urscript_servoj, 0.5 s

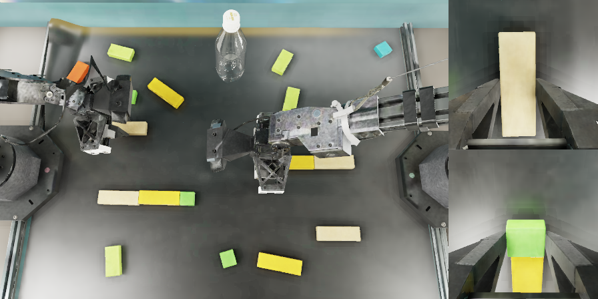R joints -4 19 19 0 52 -5, 31 -80 24, 0 1 -100, 100 1 0, 29. L joints 32 -10 63 -34 20 63, 104 227 23, 1 -39 -92, -100 0 -2, 27. Camera -134 0 704, 27 1 -96, 2 -100 -1
servoj([-0.0738, 0.3303, 0.3306, 0.0061, 0.9049, -0.0834]) # right
rq_move(147) # right
servoj([0.5550, -0.1772, 1.0961, -0.6004, 0.3526, 1.0982]) # left
rq_move(152) # left

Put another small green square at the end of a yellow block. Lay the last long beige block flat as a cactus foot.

servoj([-0.0771, 0.3393, 0.3367, 0.0094, 0.9000, -0.0863]) # right
rq_move(185) # right
servoj([0.5456, -0.1631, 1.0978, -0.5900, 0.3497, 1.0903]) # left
rq_move(193) # left
